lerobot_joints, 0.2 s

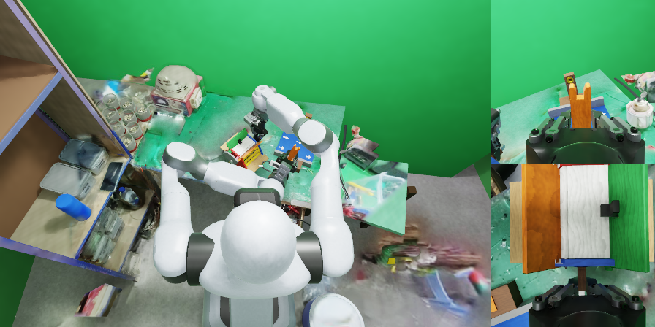R joints 35 87 -98 41 34 16 -74, 620 -51 96, -7 7 -99, 71 70 0, 12. L joints -18 -81 78 -108 -92 2 -72, 492 -207 202, 80 -45 -39, -53 -83 -15, 30. Camera -128 30 1247, 48 -2 -88, -2 -100 1
{"right_j1.pos": 34.9, "right_j2.pos": 86.7, "right_j3.pos": -98.3, "right_j4.pos": 41.3, "right_j5.pos": 33.7, "right_j6.pos": 15.8, "right_j7.pos": -74.4, "right_grip.pos": 13, "left_j1.pos": -18.1, "left_j2.pos": -80.8, "left_j3.pos": 78.3, "left_j4.pos": -108.3, "left_j5.pos": -92.0, "left_j6.pos": 1.7, "left_j7.pos": -72.3, "left_grip.pos": 33}

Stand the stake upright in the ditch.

{"right_j1.pos": 34.9, "right_j2.pos": 86.7, "right_j3.pos": -98.3, "right_j4.pos": 41.3, "right_j5.pos": 33.7, "right_j6.pos": 15.8, "right_j7.pos": -74.4, "right_grip.pos": 0, "left_j1.pos": -13.1, "left_j2.pos": -83.2, "left_j3.pos": 78.4, "left_j4.pos": -101.6, "left_j5.pos": -89.3, "left_j6.pos": -3.4, "left_j7.pos": -72.1, "left_grip.pos": 17}
